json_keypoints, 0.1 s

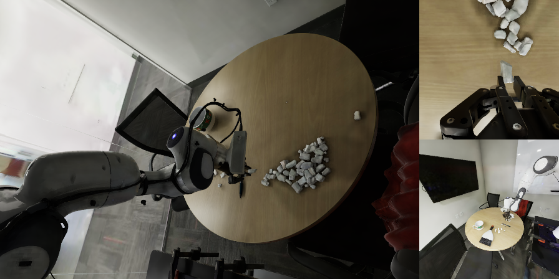R 519 -121 56, -1 0 -100, -100 0 1, 20. Camera 291 -615 741, 37 67 -64, 12 -72 -68
{"arm": {"points": [520.5, -120.9, 176.4, 539.4, -121.0, 56.2, 499.3, -120.8, 56.5]}}

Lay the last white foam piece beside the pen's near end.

{"arm": {"points": [522.2, -122.0, 175.6, 531.6, -122.1, 55.6, 511.5, -122.0, 55.7]}}
